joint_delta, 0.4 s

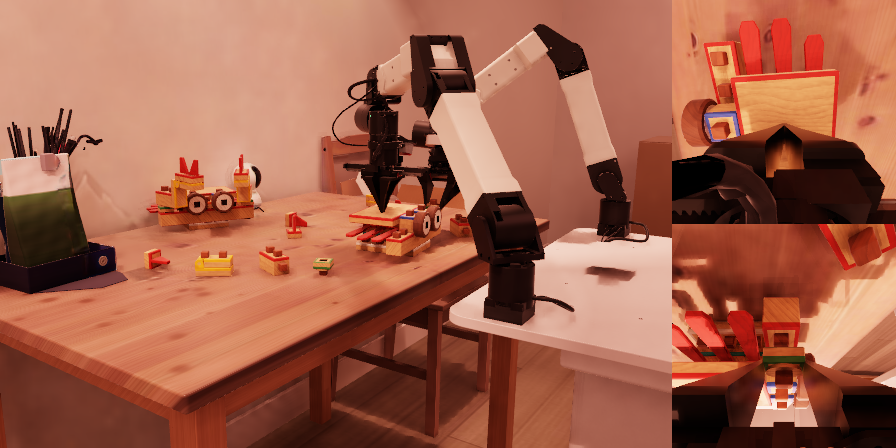R joints 14 109 72 -47 -38 -81, 326 -112 81, -8 63 -77, -99 -12 1, 31. L joints -36 134 124 -78 0 50, 373 27 92, 0 0 -100, 100 5 0, 0. Camera -296 1139 334, 56 -80 -21, -82 -58 0

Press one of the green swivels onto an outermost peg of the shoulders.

R502508498513500503488 L500509493499499500501
